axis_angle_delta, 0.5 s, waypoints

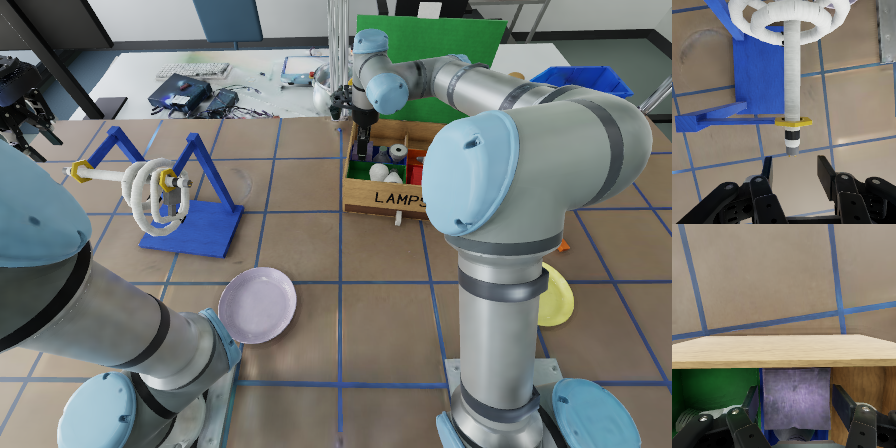R 684 -63 127, 0 0 -100, 99 -14 0, 74. L 449 594 353, 0 0 -100, -99 14 0, 46. Camera 1 -5 750, 55 3 -83, 1 -100 -2

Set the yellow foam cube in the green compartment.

right position: -3.3 -1.9 11.7; rotation: -0.01 0.03 1.00 6.4; gripper: 7.5
left position: 0.0 0.0 0.0; gripper: 4.6
